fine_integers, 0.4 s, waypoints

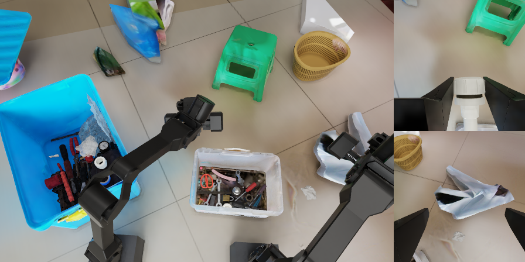R 261 -469 439, 55 -52 -66, -69 -73 0, 86. L 448 -10 289, 69 -9 -72, 2 -99 14, 29. Camera -29 -34 1071, 48 2 -88, 6 -100 1
26052,-46950,43889,24235,-9624,11057,8600,44761,-1043,28877,28014,1014,11261,2948

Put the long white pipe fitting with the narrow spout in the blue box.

26070,-46929,43875,24224,-9639,11066,8600,45733,15007,32280,28843,5707,12003,0
